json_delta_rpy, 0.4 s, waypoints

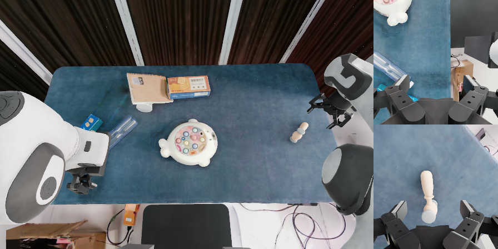R 592 -533 111, -18 16 -97, -75 -66 3, 85. L 327 255 315, -2 1 -100, -100 1 2, 85. Camera 211 -4 868, 42 2 -91, 3 -100 -1

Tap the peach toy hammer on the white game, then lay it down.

{"right": {"position": {"x": 12.4, "y": -1.6, "z": -4.7}, "rotation": {"roll": 2.1, "pitch": -0.2, "yaw": 1.4}}}
